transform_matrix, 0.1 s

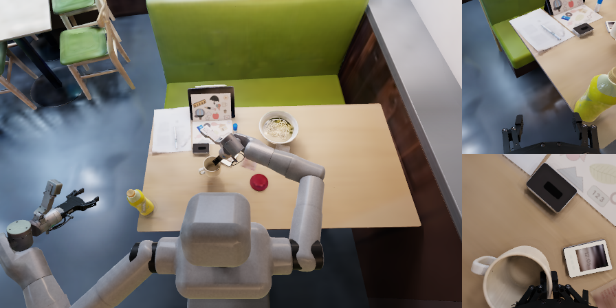R 469 36 103, 21 27 -94, 70 -72 -5, 7. L 252 546 240, 71 -37 -59, -46 -89 1, 70. Camera -88 -23 1238, 46 0 -89, -1 -100 0
right matrix: 0.686 0.696 0.213 0.469 0.643 -0.716 0.271 0.036 0.342 -0.049 -0.939 0.103; gripper: 0.007
left matrix: 0.532 -0.458 0.712 0.252 -0.265 -0.889 -0.374 0.546 0.804 0.010 -0.594 0.240; gripper: 0.070

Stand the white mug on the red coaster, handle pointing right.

right matrix: 0.505 0.852 0.140 0.452 0.792 -0.522 0.316 0.020 0.342 -0.049 -0.938 0.106; gripper: 0.000
